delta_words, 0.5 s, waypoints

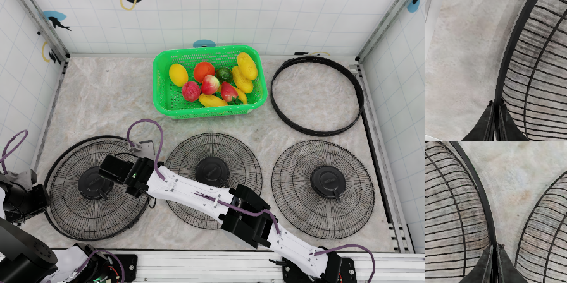R -183 811 271, -7 89 45, 98 -2 19, 4. L -487 812 162, -3 100 5, 89 0 46, 5. Camera 857, 0 91 42, 100 0 0

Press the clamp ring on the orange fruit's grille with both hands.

R down 31 near 1 tipaway 1 cw 1 close 4 L left 1 down 29 away 1 tipaway 1 cw 1 close 5
